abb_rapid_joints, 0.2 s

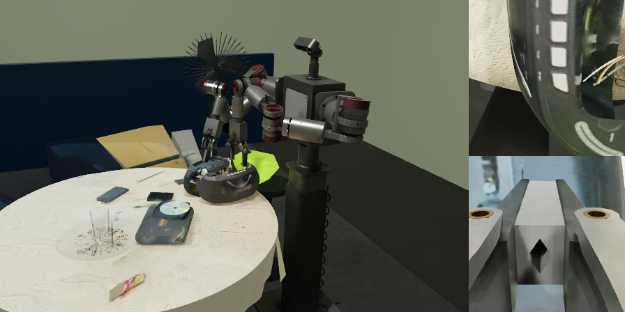R joints 151 -83 -97 -98 26 132 8, 411 -185 148, 34 19 -92, 51 -86 1, 0. L joints -8 115 -19 -45 -85 101 -101, 310 6 180, -1 0 -100, 26 -96 0, 82. Camera 930 1682 870, -32 -88 -34, -94 34 0
T_ROB_R: MoveAbsJ [151.0,-83.3,-97.5,-97.9,25.7,131.5,7.7], vmax, fine, tool0;
T_ROB_R: g_MoveTo 0.0;
T_ROB_L: MoveAbsJ [-8.1,114.7,-18.8,-45.0,-84.9,101.5,-101.3], vmax, fine, tool0;
T_ROB_L: g_MoveTo 82.1;

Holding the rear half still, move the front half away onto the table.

T_ROB_R: MoveAbsJ [150.9,-83.3,-97.5,-98.0,25.7,131.4,7.7], vmax, fine, tool0;
T_ROB_L: MoveAbsJ [-7.4,114.6,-18.7,-45.2,-84.3,101.1,-101.5], vmax, fine, tool0;
T_ROB_L: g_MoveTo 82.6;
